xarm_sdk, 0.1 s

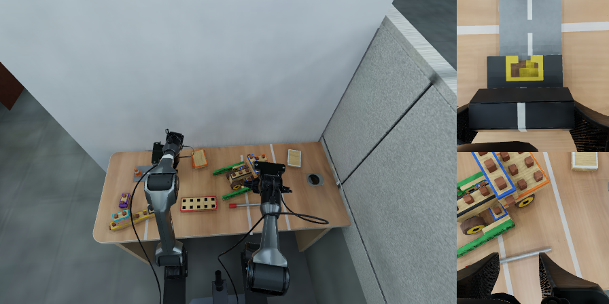R 230 -200 168, 39 -8 -92, -20 -98 0, 42. L 405 206 50, -2 26 -97, 100 4 -1, 83. Camera -173 -37 1026, 56 -3 -83, -4 -100 0
right.set_servo_cartesian([230.1, -199.7, 167.7, -179.8, -23.7, -11.5])
right.set_gripper_position(359)
left.set_servo_cartesian([404.9, 205.8, 49.7, -179.5, -14.9, 92.2])
left.set_gripper_position(708)

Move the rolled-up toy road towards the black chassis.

right.set_servo_cartesian([230.1, -199.5, 167.8, -179.7, -23.7, -11.5])
right.set_gripper_position(363)
left.set_servo_cartesian([405.4, 204.9, 47.0, -179.5, -15.0, 92.2])
left.set_gripper_position(362)
